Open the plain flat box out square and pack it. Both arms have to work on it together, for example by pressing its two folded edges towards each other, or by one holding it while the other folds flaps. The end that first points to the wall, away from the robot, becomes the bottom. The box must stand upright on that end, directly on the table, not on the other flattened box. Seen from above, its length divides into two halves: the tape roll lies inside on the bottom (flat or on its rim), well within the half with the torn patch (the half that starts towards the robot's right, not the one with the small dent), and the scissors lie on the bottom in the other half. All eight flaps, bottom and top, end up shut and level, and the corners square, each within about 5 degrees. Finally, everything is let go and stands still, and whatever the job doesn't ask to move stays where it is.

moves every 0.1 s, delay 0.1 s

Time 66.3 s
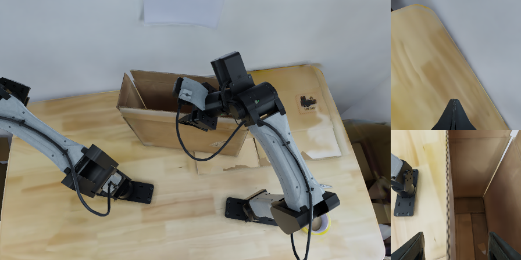C569 R489661325429569511517502598053 L376665335472582549541464584000

R498504497500497497460
R499503495500497498467
R499503495500497498486
R499504496
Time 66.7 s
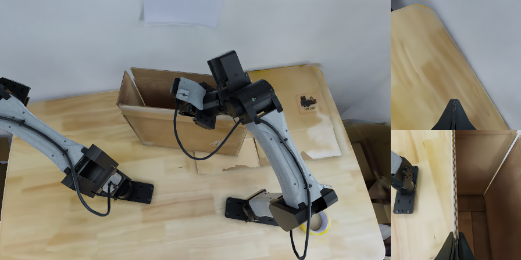C569 R488660325429570511516501599002 L376665335472582549541464584000

R500504497
R500504497
R500503499
R500503499
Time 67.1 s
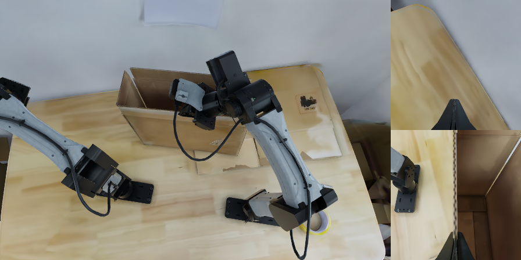C569 R488661324430570510515501599002 L376665335472582549541464584000

R500503499
R500503499
R500502499
R500502499
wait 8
R500486500499500502499
R500471500500500504499
R491462503501502506499
R482456504504504507499
R469462505503508508499
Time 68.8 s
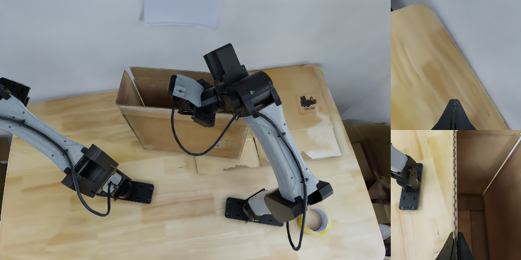C569 R486655325431572509515502599002 L376665335472582549541464584000

R463471505501511507499
R462480513500517507499
R463483521499521506499
R478484518499518506499
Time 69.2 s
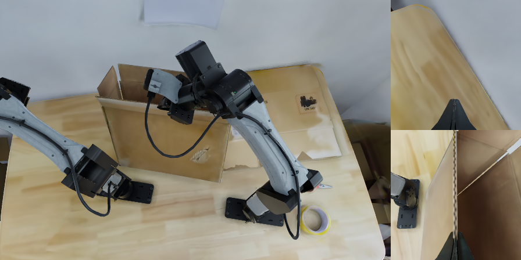C569 R472653326432572515523502597002 L376665335472582549541464584000

R478484518500518506499
R473481517501518507499
R477481514502514507499
R478484514501514507499
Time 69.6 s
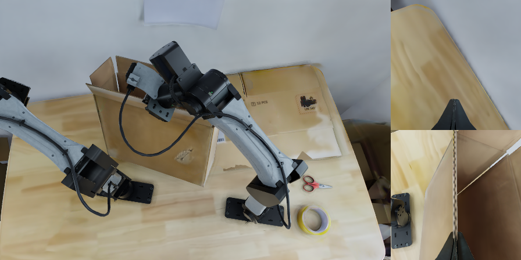C569 R463654330435573523536502593002 L376665335472582549541464584000

R480483513501514507499
R476484513501513507499
R484484512501511508499
R487485511501510507499
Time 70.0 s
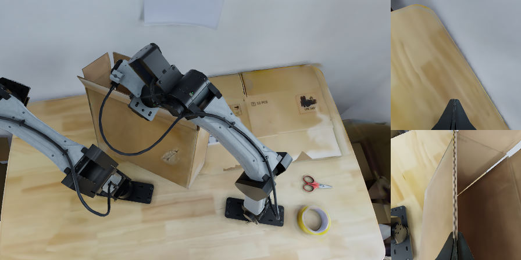C569 R456654332438573529544502590002 L376665335472582549541464584000

R489486510501509507499
R487486509501508507499
R489486507501507507499
R490486508501507507499
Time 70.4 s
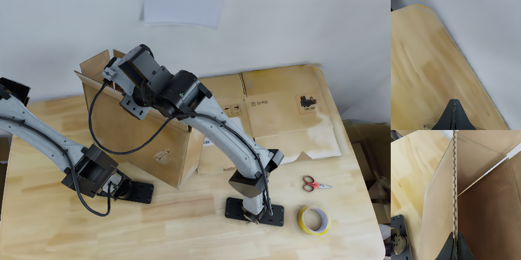C569 R453654333439572533550502587002 L376665335472582549541464584000

R491487507501506506499
R491487507501506506499
R491487507501506506499
R494486505501505506499
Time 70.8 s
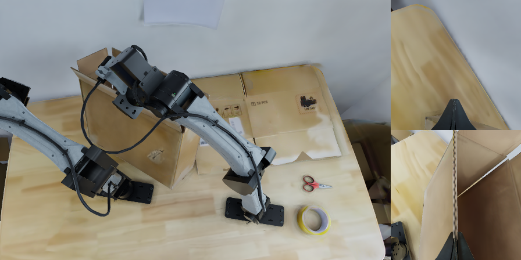C569 R449655334440572535553502585002 L376665335472582549541464584000

R497486504501504506499
R500486503501503506499
R500486503501503506499
R501486503501502506499
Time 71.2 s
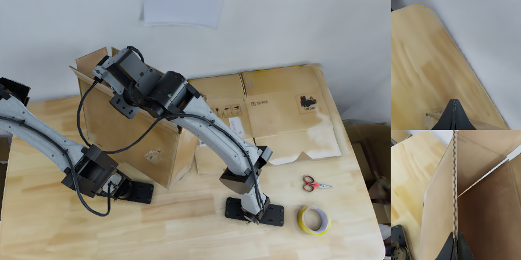C569 R449655335440572536554502584002 L376665335472582549541464584000

R501487503501502506499
R500487503501502505499
R501489501500501504499
R502490500500501503499
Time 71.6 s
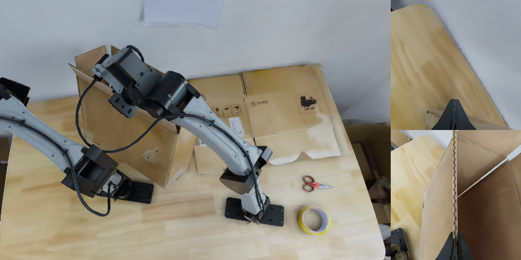C569 R448653335439570537555503583002 L376665335472582549541464584000

R501493499
R501497499
hold
hold
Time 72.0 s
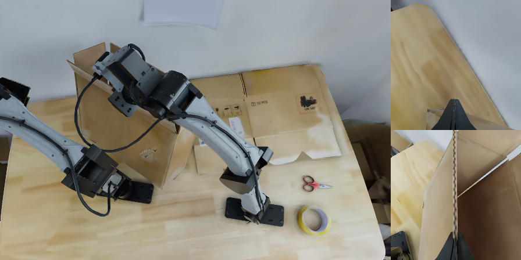C569 R448652335438569538556504583002 L376665335472582549541464584000

hold
hold
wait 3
R504500506501499500499
R508501511
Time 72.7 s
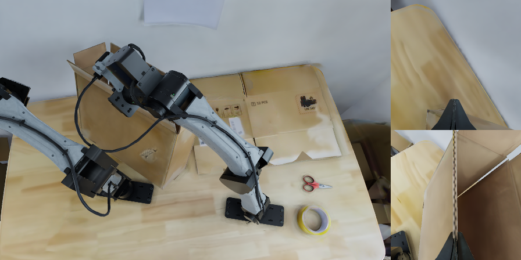C569 R448651335438569538556504583002 L376665335472582549541464584000

R511503514500497500499
R511505513501496500499
R508510508500494499499
R507513504500493499499
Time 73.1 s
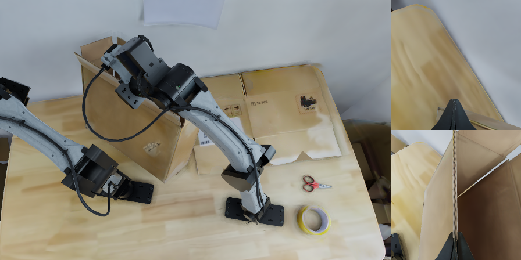C569 R452654342439569538557505582002 L376665335472582549541464584000

R505512498501493500499
R504511494502494501499
R503511486501495500499
R503510483500496499499
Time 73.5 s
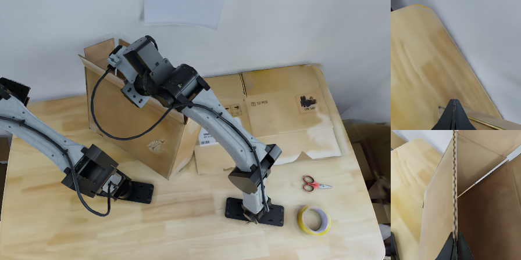C569 R453656343437567538555504584002 L376665335472582549541464584000

R500510476499496498499
R498512472498497498499
R493513465498498497499
R491515463498499497499
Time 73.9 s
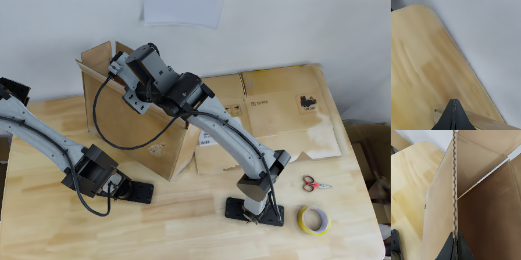C569 R452656336434566536551504586002 L376665335472582549541464584000

R487517464498501497499
R486519466498502497499
R486521469498503496499
R488522474498504496499
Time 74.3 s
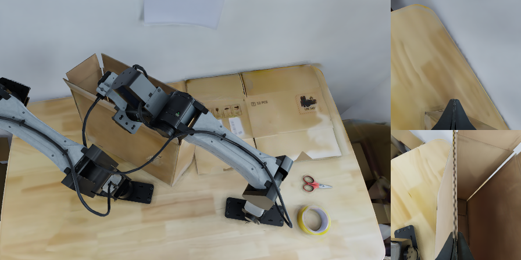C569 R446657323433566533548505587002 L376665335472582549541464584000

R492520481499504496499
R495520485499505496499
R497519488499504496499
R498519489500504496499
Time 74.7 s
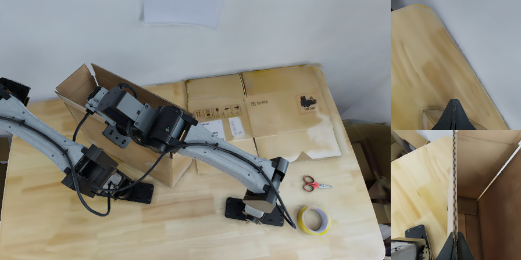C569 R442659317433566534549505587002 L376665335472582549541464584000

R499518491500503496499
R500517493500503496499
R501516495500503496499
R501516494500503496499
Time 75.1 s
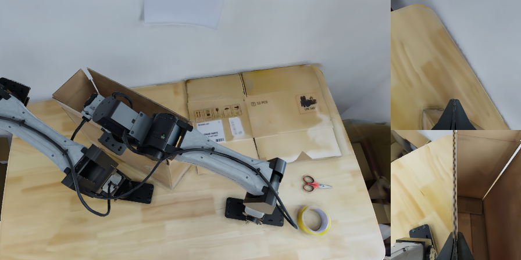C569 R440660314434567534550506586002 L376665335472582549541464584000

R500517493500502496499
R500516493500502496499
R501515496500502497499
R502514498500502497499
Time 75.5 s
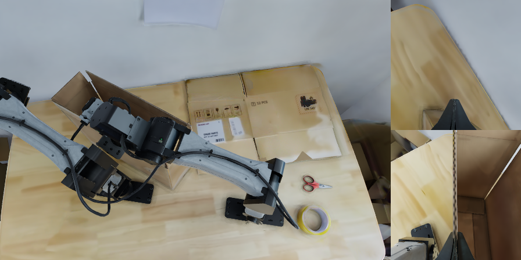C569 R439661312434567534550506586002 L376665335472582549541464584000

R503514499500502497499
R503514500501502496499
R503513500501502496499
R504513500501501496499
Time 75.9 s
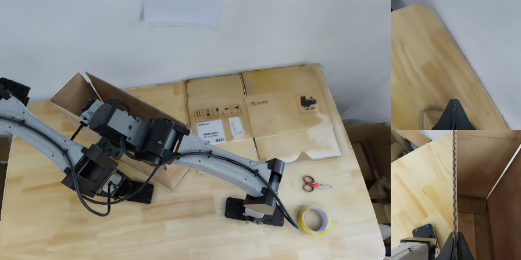C569 R439662311434567534551507586002 L376665335472582549541464584000

R504512501501501496499
R504511501501501496499
R503510501501500496499
R502510502500500496499
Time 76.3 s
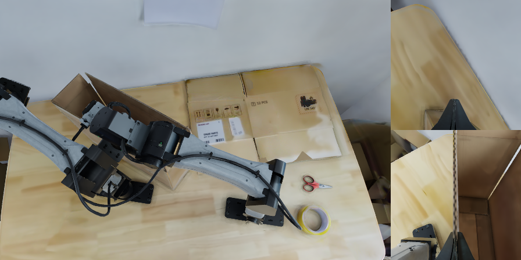C569 R439662311434566535551506586002 L376665335472582549541464584000

R501509502500500496499
R501509502500500496499
R501507502500500497538
R500505502500500497538
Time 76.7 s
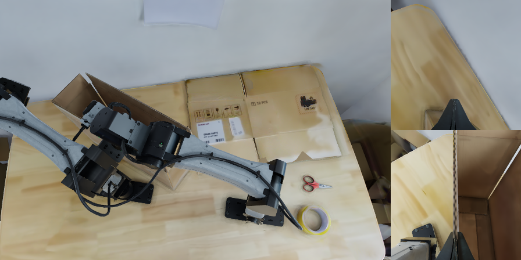C569 R441664311436568535552504586016 L376665335472582549541464584000

R497498502500500500522
R495489500500499503500
R497465499500499505500
R499443499500499505500
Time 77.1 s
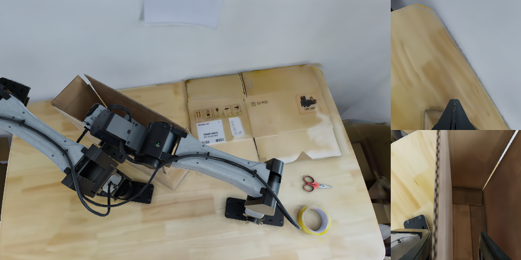C569 R443667311442574535553500585038 L376665335472582549541464584000

R504439502501499509461
R511449505501499511461
R531470515500500508486 L507524506496495488500
R546477523499500507500 L513548513493490475500
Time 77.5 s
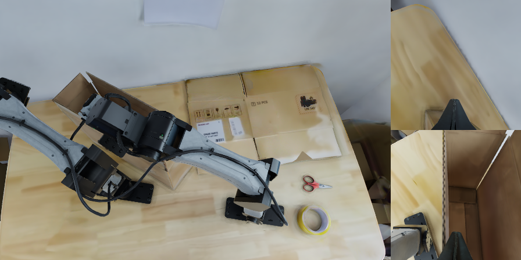C569 R447658315444574537555499584000 L377666335472583549539463584000

R536482516499498509500 L517566517492491467500
R516488505500495510500 L520573518492494465500
R492510496499493508500 L523567516494499467500
R481528495498493506500 L525558517496503470500
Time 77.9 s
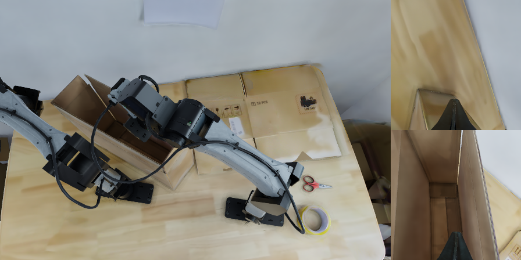C569 R458659322444572540557499582000 L381688337499593537519464591000

R485518495497495506540 L524551515495505473500
R491499492498496507540 L525547512494505475500
R492480492499496510540 L526542508493504477500
R493477492500496510540 L527539505493503479500
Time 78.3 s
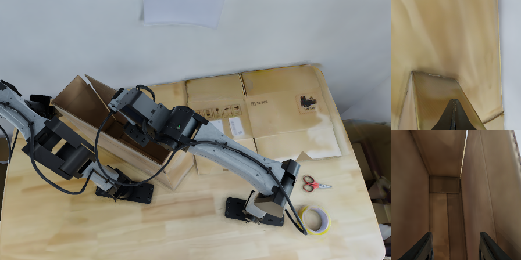C569 R456669323446575538557499582048 L386704340524593529512467594000

R494478492500496509540 L526536503493500478500
R494478492500496509530 L527534501493497476500
R495483493500497508515 L527530498493494474500
R496491495500498506505 L528526495493492472500
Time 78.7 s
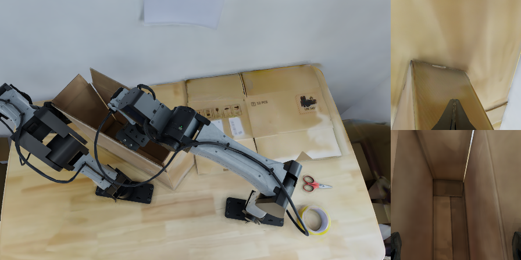C569 R454666321441571537555502584097 L393716339544587521504474597000

R498502497499499503500 L520515498496494479500
R499511498 L511506501499496487500
R498511498 L506500503501497493500
R498506498 L505499503500498495500
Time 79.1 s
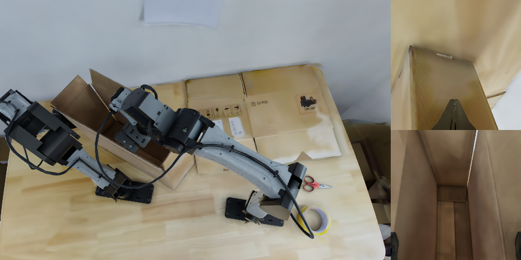C569 R454666321438570537554503584097 L397720338555581520497478597000

R499504499 L505500502500498495500
R499504499 L505500502500498495500
R499504499 L503500502500499496500
R499504498 L502501501
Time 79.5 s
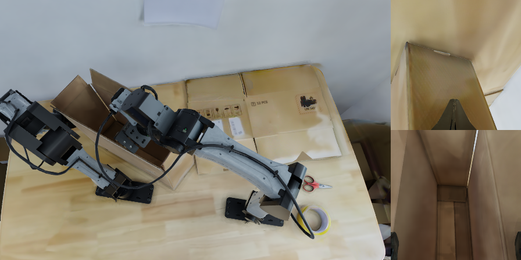C569 R454666321438569537554503584097 L398720338557579521495478597000

R499503499
R499502500
hold
hold
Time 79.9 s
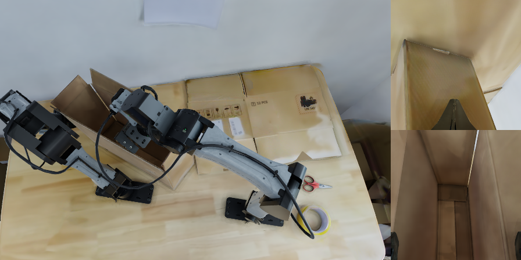C569 R454666321438570536554504584097 L398720338558579521495478597000

R499502499
hold
hold
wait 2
R505483496501500501460
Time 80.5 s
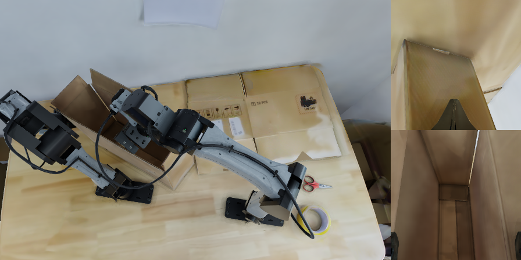C569 R454667321438570536554504584097 L398720338558579521495478597000

R511465492502499503460
R520453486504498505460
R525444483506498509460
R539456474507497509460
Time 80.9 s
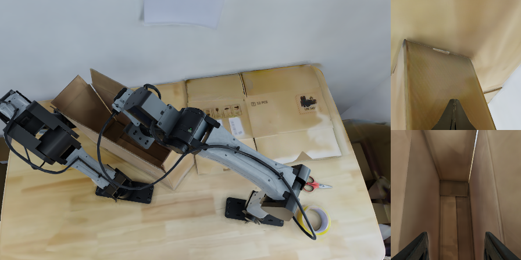C569 R459661317438571535554505584028 L398720338558579521495478597000

R546465468508497510472
R565482456506496508489
R576493451505497505500
R569499458503498503500
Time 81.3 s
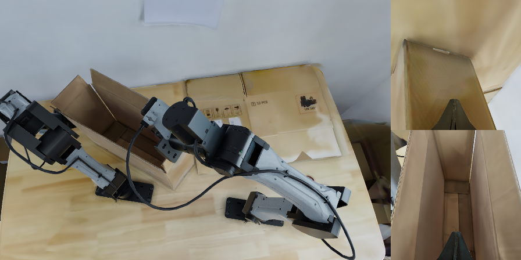C569 R479653304431562537551506586000 L398720338558579521495478597000

R557501467502499502500
R534526487495500503500
R519551501488501504500
R509576510480501507500
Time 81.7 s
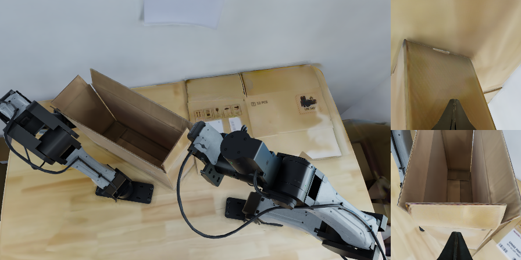C569 R496659298428559537553511584000 L398720338558579521495478597000

R505586508475498510500
R502581503474495511500 L500500497500502501500
R497569499476493512500 L501501493500505501500
R494555498482492513500 L502502490500508501500
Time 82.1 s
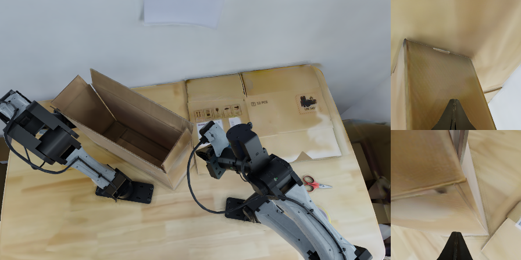C569 R499690303426562525557538573000 L398720338559578520495478598000

R495551499485493513500 L502504488501510501500
R496548501488494512500 L502505488501511501500
R497547502489494511500 L503505487501511501500
R497528499493495508500 L503504490500509501500
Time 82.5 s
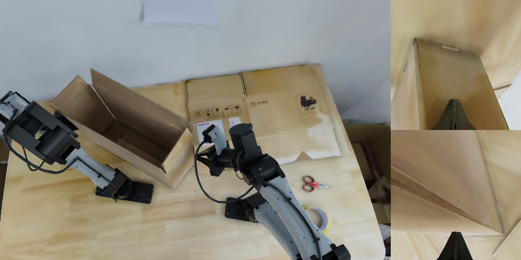C569 R498708306418555516550555567000 L399720335560579516503478598000

R498511496497495505500 L502504492500506501500
R497498497501496503500 L502504494500504500500
R498495500503497502500 L503503495500503500500
R499497500503498501500 L503503496
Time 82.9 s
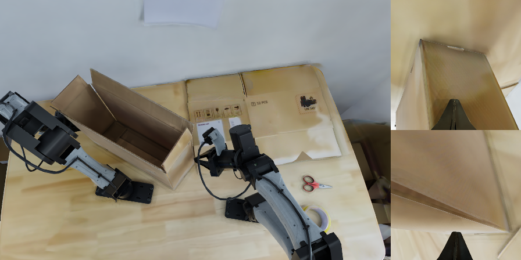C569 R497712305416553511546561565000 L398720334560579514506478597000

R500497501503498501500 L503503496
R500498501 L503503496
L504503497
L503502498
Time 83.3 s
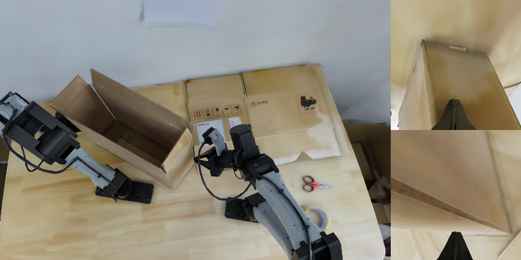C569 R497712305415552510545560567000 L399721333560579513508478597000

hold
hold
hold
hold
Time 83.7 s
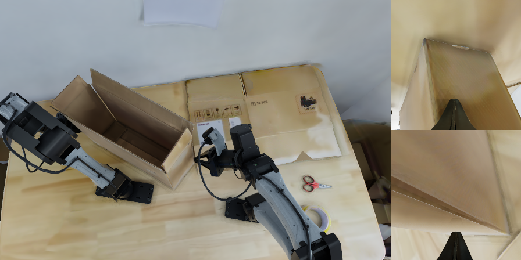C569 R497712305415552510544559567000 L399721333560579513508478597000

R497499502 L502499500
R494499504 L503499499
R494500503 L503499499
R494501503 L504498498
R493502504497502498500 L504497498
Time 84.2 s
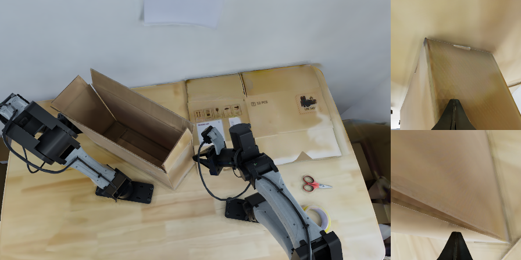C569 R496711306414550511543558570000 L400722332561578512508479597000

R493501504497502498500 L505496498
R493501505498502498500 L506495498
R495499506 L506495498
R497498505 L505496498
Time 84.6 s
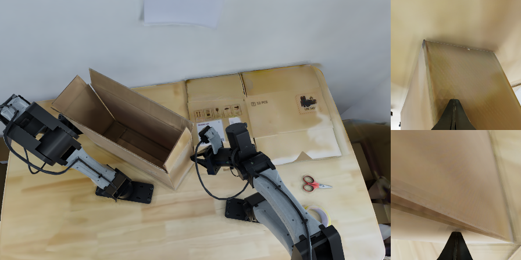C569 R494712306414551510543559568000 L401722332560579513508478597000

R498497504 L504496499
R498496504 L504496499
R498496504 L503496499
R498496504 L502496500
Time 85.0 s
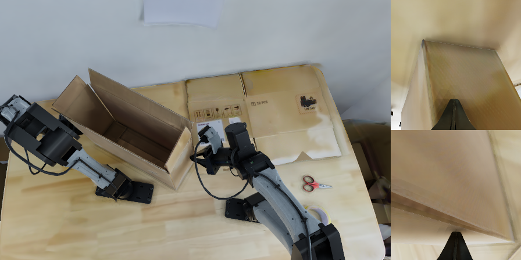C569 R494712306415551510543559568000 L401722331560579513508478597000

R498496504 L501497500
R499496504
R499496503
R499496502
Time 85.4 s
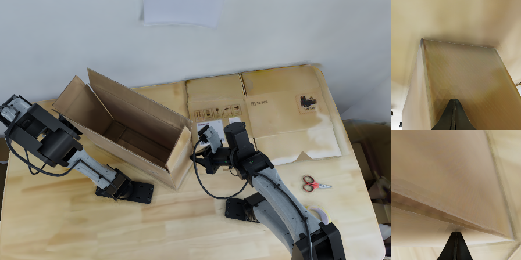C569 R494712307416553511545559567000 L401721331559579513508478597000

R499496501
R499497500
R499498499
hold
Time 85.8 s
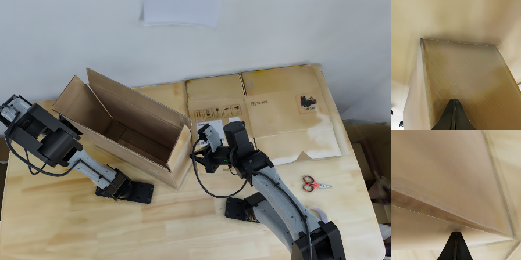C569 R494712308416553511546559567000 L401721331560579513508478597000

hold
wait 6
R508492494499500498500 L490495506508498505500
R517485489499500494500 L480489511516497511500
R516460484502500495500 L478479513519496514500
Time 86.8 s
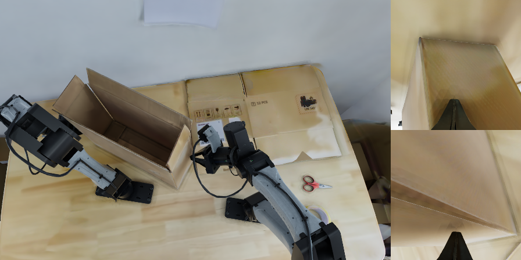C569 R496710304417556507547561564000 L400720332557580517507474596000

R512440484505500496500 L479472513519497515500
R506429487506500498500 L483462512519497516500
R504429490505501497500 L482454513521495520500
R499440495503502497500 L482440512523493526500
